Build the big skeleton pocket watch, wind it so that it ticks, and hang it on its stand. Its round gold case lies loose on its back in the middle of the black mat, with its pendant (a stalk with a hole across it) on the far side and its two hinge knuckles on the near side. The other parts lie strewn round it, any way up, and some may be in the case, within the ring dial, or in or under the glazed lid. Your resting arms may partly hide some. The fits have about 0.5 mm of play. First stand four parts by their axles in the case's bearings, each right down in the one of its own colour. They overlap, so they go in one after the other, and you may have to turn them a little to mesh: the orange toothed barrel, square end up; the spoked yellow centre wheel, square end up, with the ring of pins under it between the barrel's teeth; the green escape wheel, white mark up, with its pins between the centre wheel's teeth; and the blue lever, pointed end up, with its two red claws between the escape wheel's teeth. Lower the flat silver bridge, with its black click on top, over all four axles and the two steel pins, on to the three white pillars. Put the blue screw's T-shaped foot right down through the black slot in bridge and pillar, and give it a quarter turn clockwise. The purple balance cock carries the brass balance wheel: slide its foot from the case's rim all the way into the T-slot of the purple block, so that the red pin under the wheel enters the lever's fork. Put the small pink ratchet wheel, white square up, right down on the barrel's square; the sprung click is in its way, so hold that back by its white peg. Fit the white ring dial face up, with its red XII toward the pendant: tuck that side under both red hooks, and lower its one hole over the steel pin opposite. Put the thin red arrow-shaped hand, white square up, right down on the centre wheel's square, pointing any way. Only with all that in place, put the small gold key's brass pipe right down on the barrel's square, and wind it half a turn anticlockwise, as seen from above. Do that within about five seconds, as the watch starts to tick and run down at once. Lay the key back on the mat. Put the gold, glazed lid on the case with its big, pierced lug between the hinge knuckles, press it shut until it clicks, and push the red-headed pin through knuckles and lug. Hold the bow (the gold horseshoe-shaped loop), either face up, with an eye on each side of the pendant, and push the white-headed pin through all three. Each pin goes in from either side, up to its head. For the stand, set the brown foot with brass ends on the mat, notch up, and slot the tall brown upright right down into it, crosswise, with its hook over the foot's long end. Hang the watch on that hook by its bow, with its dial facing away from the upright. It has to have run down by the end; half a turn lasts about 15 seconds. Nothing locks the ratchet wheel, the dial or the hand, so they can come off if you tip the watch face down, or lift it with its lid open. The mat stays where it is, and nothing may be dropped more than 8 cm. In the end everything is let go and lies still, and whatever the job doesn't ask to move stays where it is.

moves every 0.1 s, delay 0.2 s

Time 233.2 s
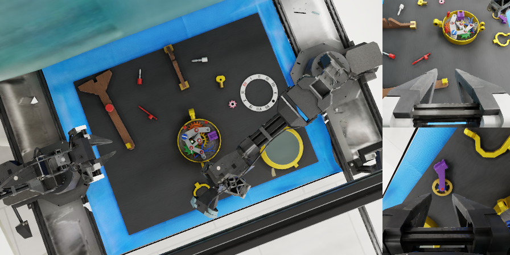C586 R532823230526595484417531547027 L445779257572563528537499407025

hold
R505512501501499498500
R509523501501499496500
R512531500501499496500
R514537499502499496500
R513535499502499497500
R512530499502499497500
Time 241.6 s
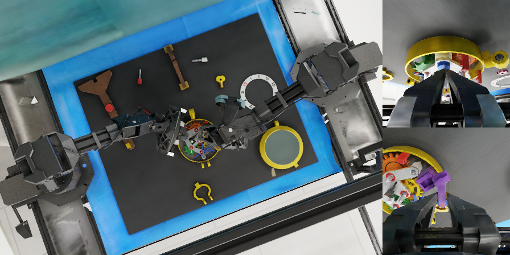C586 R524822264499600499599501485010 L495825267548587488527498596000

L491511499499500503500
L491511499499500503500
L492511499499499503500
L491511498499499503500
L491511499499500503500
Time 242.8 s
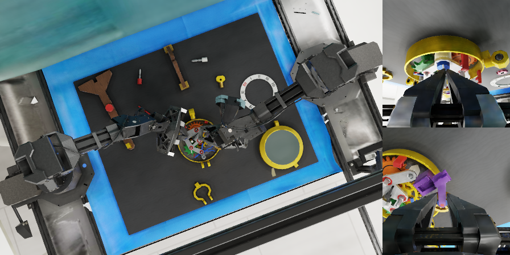C586 R524823265500600500599500485010 L496825267548587488527498596000

R501506500 L491511499499500503500
R503513502500499499491 L490511499499500503500
R500509500 L491511498499500504500
R497503499 L491510499499500504500
R497499499 L490511499499500504500
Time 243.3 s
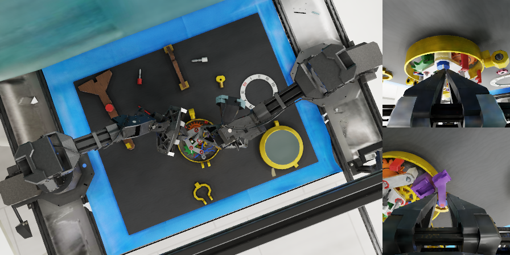C586 R525826265501600501599499485010 L496825267549587488527498596000

R496497498 L490512498499500504500
R495496498 L490511498499500503500
R495497498 L490511498499500503500
R495496498 L490511498499500503500
R496497498 L491510499499500504500
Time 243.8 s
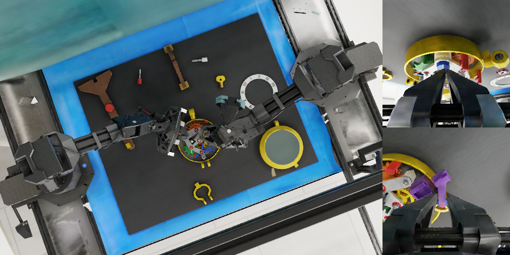C586 R525827265502600501599498485010 L496825267549587489527498596000

R498498499 L490511499499500504500
L490511499499500504500
L490511498499500504500
L490511498499500504500
L490511498499500503500
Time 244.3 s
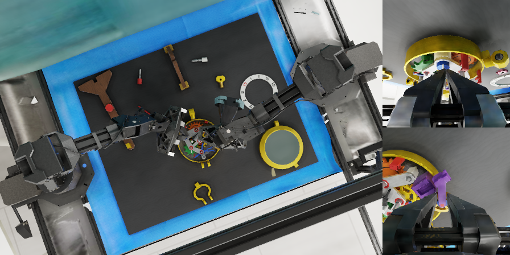C586 R524826264501600501599499486010 L496825267549587489527498596000

L491511498499500503500
L490511498499500504500
R500501501 L491510498499500504500
R500503501 L490511498499500504500
R499502500 L490511499499500503500
R500503500500500501491 L490511499499500503500
R499502499 L490511498499500503500
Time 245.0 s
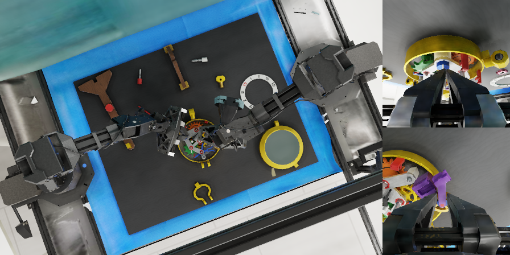C586 R524826265501600501599499485010 L496825267549587489527498596000

R498501498499500502491 L491510498499500504500
R498502499 L490511498499500504500
R497501499499500502491 L490511499499500504500
R497501499 L490511498499500504500
R496501498499500503491 L490511499499500503500
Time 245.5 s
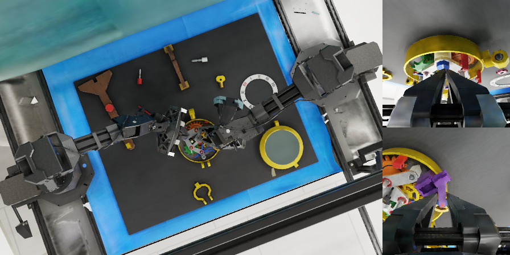C586 R523826264499600499599501485010 L496825267549587489527498596000

R496501499 L490511499499500503500
L490511498499500504500
L490511498499500504500
L490511498499500504500
L490511498499500504500
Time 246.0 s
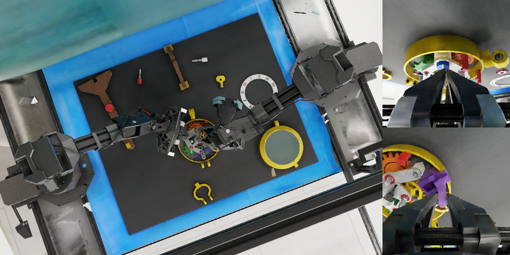C586 R521827263497600498599503486010 L496825267549587489526498596000

L490511498499500504500
R501501501 L490511498499500504500
R501501501 L490511498499500503500
R501501501 L490511498499500503500
L490511498499500504500
L490511499499500504500
R501500501 L490510498499501503500
R501500501 L490511498499501504500
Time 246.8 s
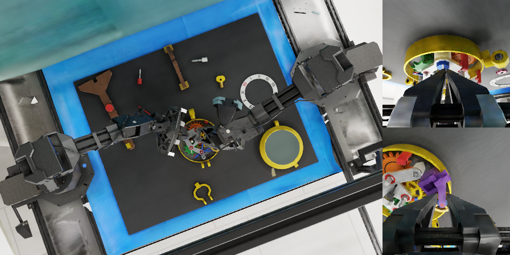C586 R521827263496600498599503486010 L496825267549587489526498596000

R501500501 L490510498499500504500
R502500501 L490511498499500504500
R498498499500500499491 L490511498499500504500
R495497498 L490511498499500504500
R494497497501500497491 L490511498499501504500
R493497497501500497491 L490511499499500503500
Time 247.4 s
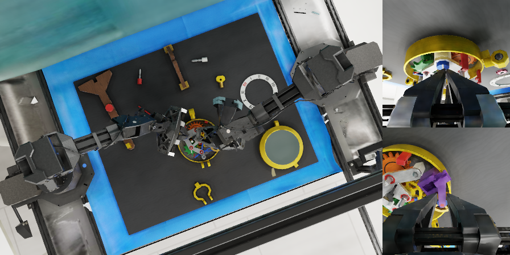C586 R522827263497600499599503486010 L496825267549587489526497596000

R496499499501500497491 L490511498499500503500
R498500500 L490511498499500504500
R498501500 L490510498499500504500
R497500500 L490511498499501504500
R497500500 L490511499499501503500
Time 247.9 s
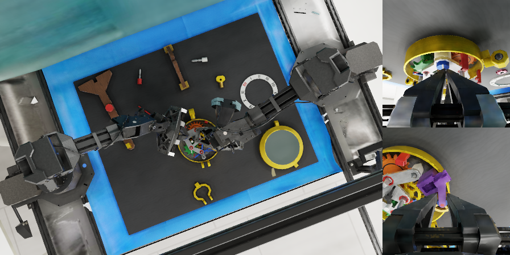C586 R522827263501600501599499486010 L496825267549587489526497596000

R497500500 L490511498499501504500
R497500500 L490511498499500504500
R497500500 L490511498499500504500
R498500499 L490511498499500504500
R497500500 L490511498499500504500
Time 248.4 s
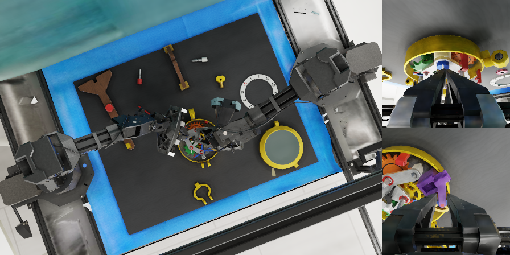C586 R522827263501600501599499486010 L496825267549587489527497596000

R497500499 L490511499499500504500
R498500500 L490511499499500504500
L490511498499500503500
L490511498499500503500
L490511499499500504500
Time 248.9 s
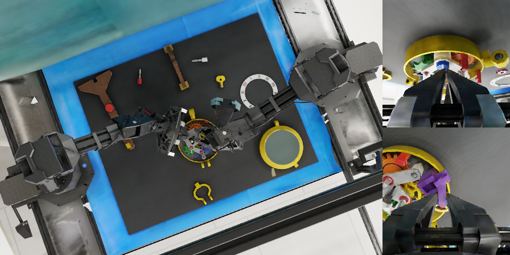C586 R522827263502600501599499486010 L496825267549587489527497596000

R494498497 L490510499499500504500
R489496495499500501491 L490511498499501504500
R490497495 L490511499499500504500
R491497496 L489511498499500504500
R493497497 L489511498499500504500
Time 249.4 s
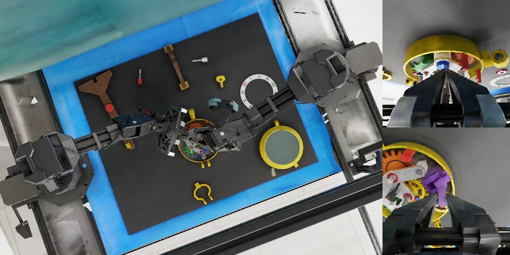C586 R519827262501600500599499486010 L496825267549587489527497596000

R493497497 L490511498499500503500
R494497497 L490511498499500504500
R492497496 L490511498499500504500
R494498498500500501491 L490511498499501504500
R497500499 L490511498499501504500
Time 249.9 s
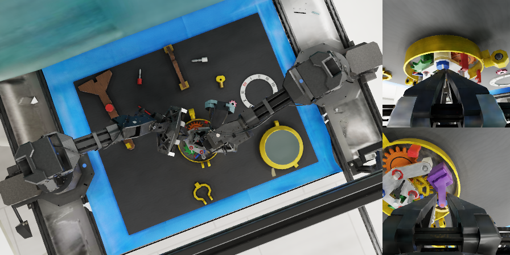C586 R518827261503600501599497486010 L496825267549587489526497596000

R496500499 L489511498499501504500
R496500499 L489511498499500504500
R496500499 L489511498499500504500
R496500499 L490511498499501503500
R496500499 L490511498499501503500
R496500499 L490511498499500504500
R496500499 L489511498498500504500
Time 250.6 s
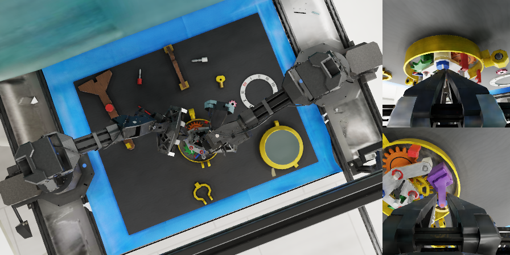C586 R518827261503600501599497486010 L496825267549587489527497596000

R496500499 L489511498499500504500
R496500499 L490511498498500504500
R496499499 L490511498499500504500
R496500499 L489511498499500504500
R496500499 L490511498499500504500
R496500499 L490511498499500504500
R496500499500500501514 L490501498499500503500
R496500499500500501514 L490491498499500501500
R497490499499500503511 L489480498501501500500
R501480499499500503500 L489471498502501498500
R505473507499500502519 L482462496512513495500
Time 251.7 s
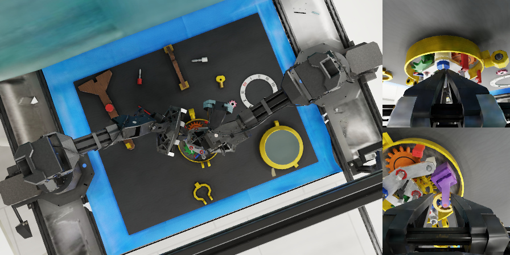C586 R516827261502600501599498485023 L494824267547588489527498596000

R510466515499501501519 L474460494521524494500
R521472536500503500510 L471461493527531494500
R530481552500504499500 L471463492529533493500
R538492559500505499500 L471467491530534494500
R542501560500506499500 L470470492530534494500
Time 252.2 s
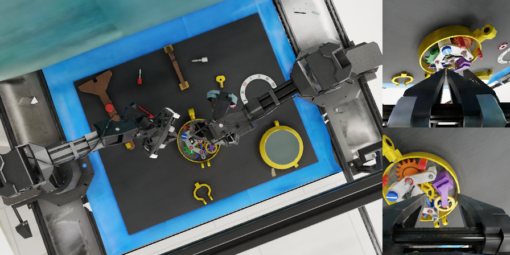C586 R520819273500600501598500482042 L485810265550586498556469577000

R542509549500504499500 L469474492531533495500
R540515539500503499500 L470475493531532496500
R531516523 L470478493532532497500
R522516513 L470481493532532497500
R512508503500500500500 L470484493533532498500
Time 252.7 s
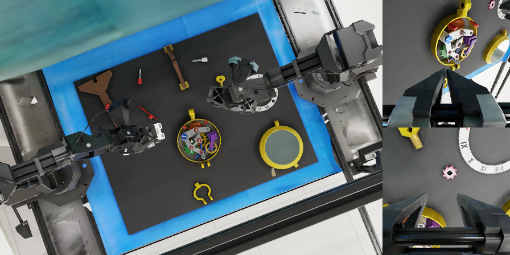C586 R533823295500600501597500475042 L473800262557581510579442517000

R504500498 L470485494533531498500
R503497497 L470489494534530499500
R504497496 L471491494535529499500
R504498496 L471493494535528500500
R504498496 L471495494536527501500
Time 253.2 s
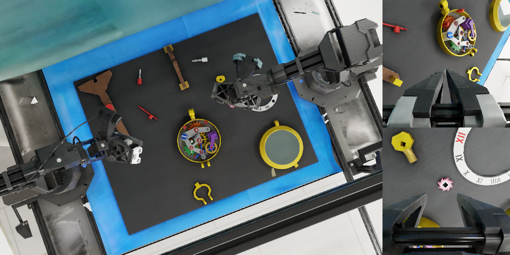C586 R534826297500600501597500475042 L461794260566572521571450450000

R504497496 L471497495536526502500
R504497496 L471500495535525502500
R503498497 L475501495527519502500
R502499497 L478501496519512502500
R502499498 L487499498510505500500
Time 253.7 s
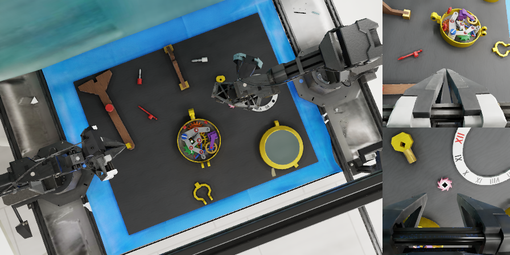C586 R535825297500600501597500475042 L449791257575560528542491410000

R501500498 L495496500504502499500
L499498500
hold
hold
hold
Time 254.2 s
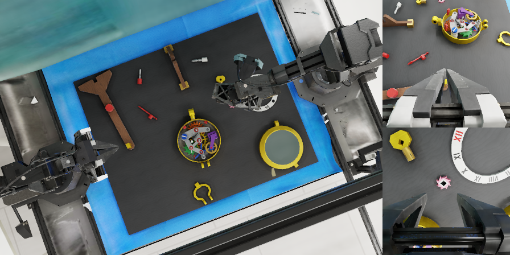C586 R535825296500600501597500475042 L446790257576558530537499407000

R504512501
R507523502500500499500
R507530501
R506532501
R505527501
R504523502
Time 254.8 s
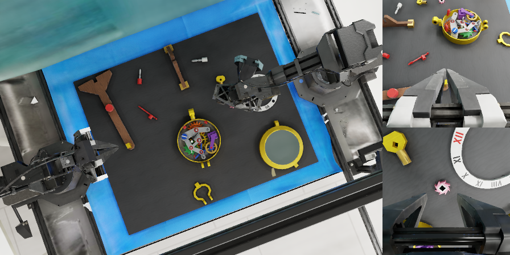C586 R535832296499600500597501475042 L446790257576557530537499407000

R502514501
R500508500500500499500
R501506501
R501505500
R501505501
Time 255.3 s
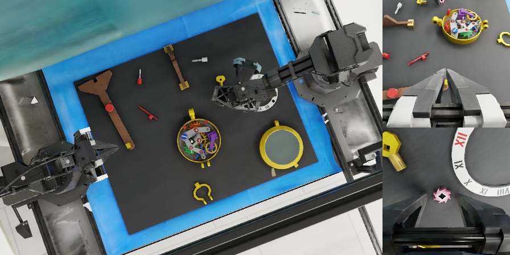C586 R535836295499600500597501475042 L446790257576557530537499407000

R502505502
R502505502
R501505501
R501504501
R501502501
hold
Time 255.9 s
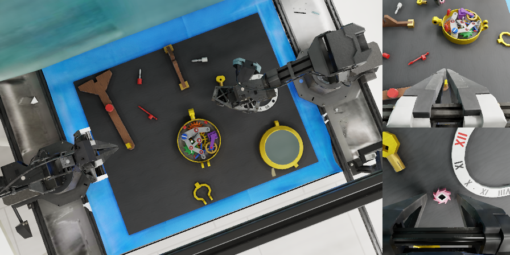C586 R535837296500600500597500475042 L446790257576557530537499407000

hold
hold
R500500500500500500460
R500500500500500500460
R500500500500500500473
R500500500500500500476
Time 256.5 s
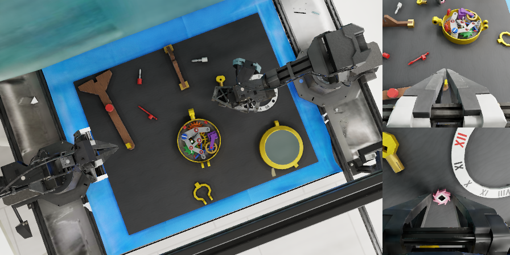C586 R535837296500600500597500475025 L446790257576557530537499407000

R500500500500500500476
R500500500500500500476
R500495500
R500489500500500501490
R499485500
R497482499499500504490
R496486499499500504490
R497490499
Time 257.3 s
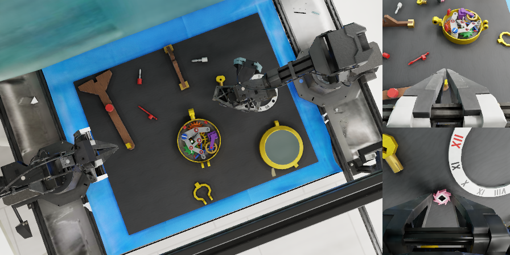C586 R536835296501600500597499475025 L446790257576557530537499407000

R498493500
R498494499
R499495500
R499495500
R499496500
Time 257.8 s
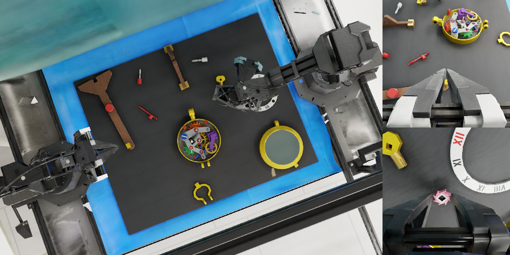C586 R535833296499600500597501475025 L446790257576557530537499407000

R499498500
hold
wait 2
L502492500506505506518
L503485500511510513518
L512483500518518521513
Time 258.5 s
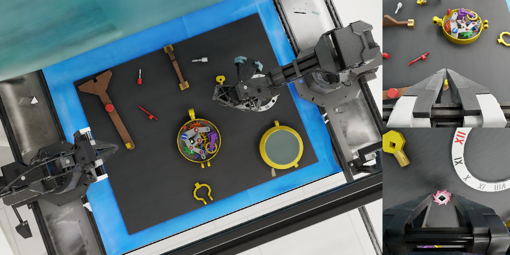C586 R535832296497600499597502475025 L446790257575559531537501407005

L519487502521522526500
L525493504523525528500
L529495506523525528500
L533498506523526528500
L536501505523527528500
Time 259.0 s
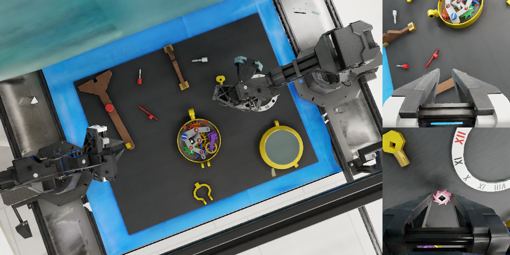C586 R535832296497600499597502475025 L453788259557577529496538408017

R491490496 L540505504523527527500
R482480491499500501490 L542507503522527527500
R463471480499501502490 L544510500522527526500
R451468472500502501490 L545513499522528526500
R445473463 L547518496521528526500
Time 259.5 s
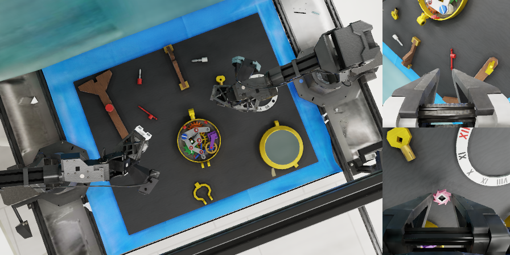C586 R531828294497600499597502474025 L468793261534586537444550434017

R442478459501502499490 L547520495521528525500
R448488460 L546526492521528525500
R454494463500502499490 L546528490521529525500
R468503473 L543530490519526523500
R480510481 L538530491518524520500
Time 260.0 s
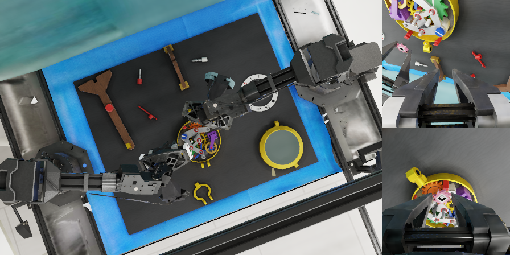C586 R508817277498600499596502471025 L489808260514582555404525488017

R491510491501501499490 L528522495513517514500
R498508496 L519513498509511508500
R500504498 L509502500505505503500
R499502498 L502495499502502500500
R500502498 L501490498
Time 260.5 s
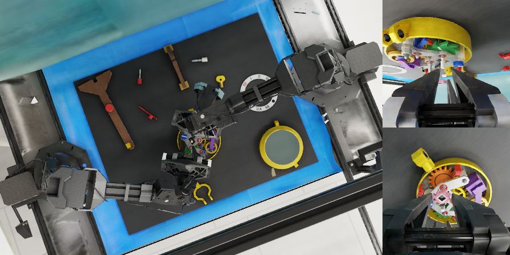C586 R504820273499600500595501470025 L499823258509575565401499514017

R500503499 L502489498
R500502499 L502489498
L501489499
L501488498
L501489498
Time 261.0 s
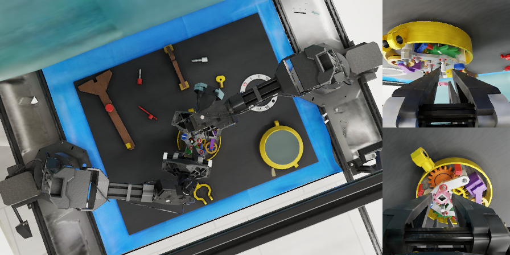C586 R504820273499600500595501470025 L499823258509575565401499515017

L501489499
L501491499
L501493499
L500496500
L500498499
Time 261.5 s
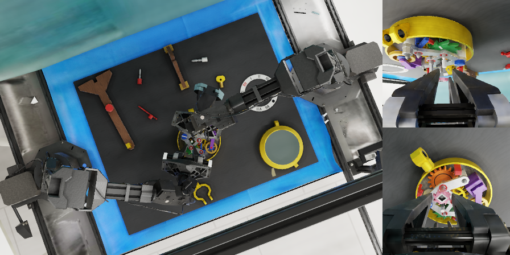C586 R504821273499600500595501470025 L499821258510575566401501515017

hold
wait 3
L500506505
L501511510500501501500
L501515511
L500516513
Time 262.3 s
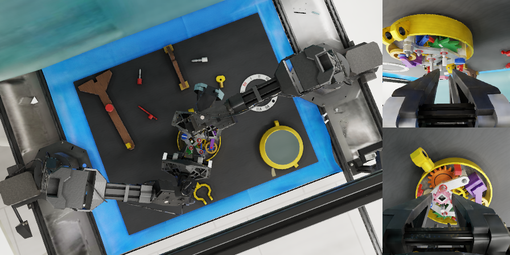C586 R504821273499600500595501470025 L500821258511574566401501516017

L499516512
L499515510
L500511508
L501508505
L501506503
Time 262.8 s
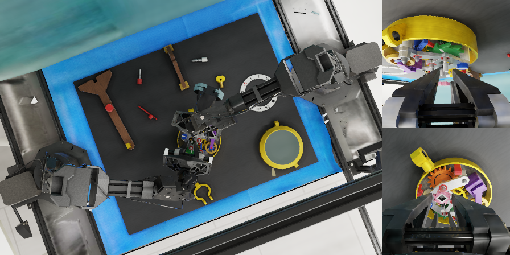C586 R504821273499600500595501470025 L500824261512575566402501518017

L501505503
L502504503
L502504503
L502505503
L501505503
L501503502
L501501501
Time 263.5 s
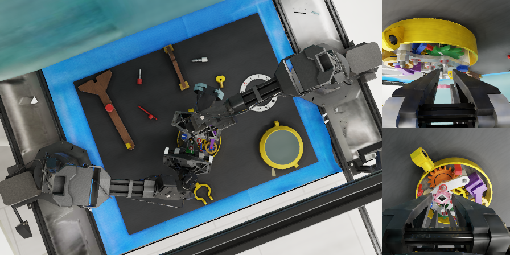C586 R504821273499600500595501470025 L500825262511575566401500517017

hold
hold
hold
hold
L500500500500500499483
L500500500500500499483
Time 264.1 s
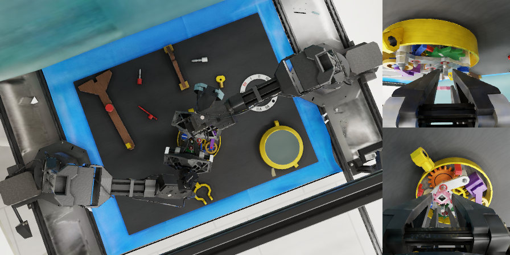C586 R504821273499600500595501470025 L501826262511575566401500516017

L500500500500500500493
L499500500500500500494
L499500500501500500494
L496502501500507501494
L492504501500514502494
L492504502500520502494
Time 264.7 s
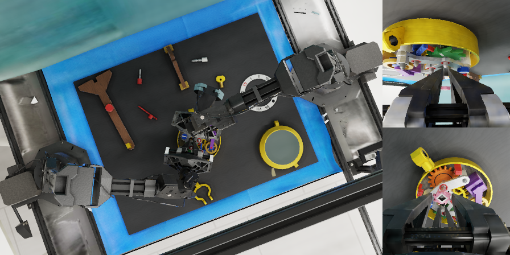C586 R504821273499600500595501470025 L501826263512574566402500518007

L492503502500522502494
L493504502500520502494
L493504501500518502494
L496502501500511501494
L500500500500505500494
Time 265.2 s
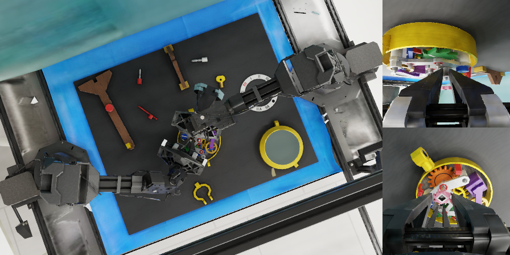C586 R504821273499600500595501470025 L499826263531574560412500547007

hold
hold
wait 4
R504506501
R507514502500502500490
R505511501
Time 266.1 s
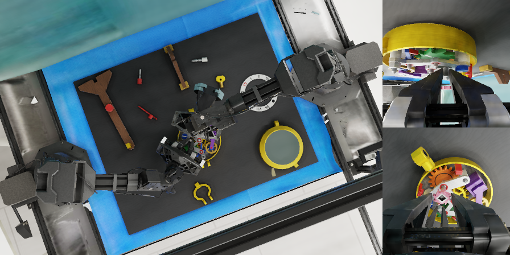C586 R504821273499600500595501470025 L500826263534574558413500550007

R502503499500501500490
hold
hold
hold
hold
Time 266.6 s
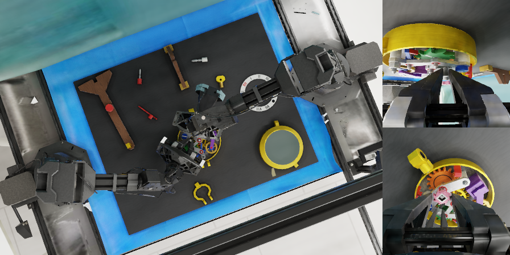C586 R504823272498600500595502468025 L499826263534574558414500550007

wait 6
R500503501
R501504501
R502506502501500499490
R501505501
R502506501
R502507501501500498490
R502508501
R500508500
